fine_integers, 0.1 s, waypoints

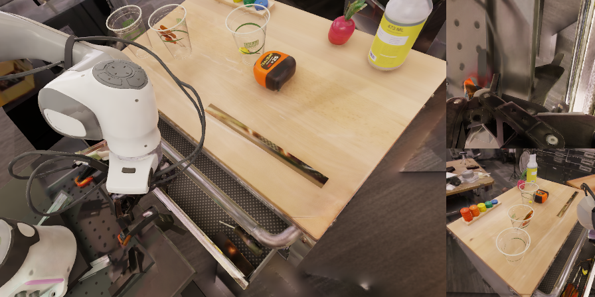R 223 -57 -87, -41 0 -91, 91 5 -41, 87. Camera 320 -372 451, 20 46 -86, 71 -68 -20
22346,-5663,-8741,-19378,-20330,4156,8687

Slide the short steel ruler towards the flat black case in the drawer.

23916,-6146,-7372,-19649,-20311,4090,8715
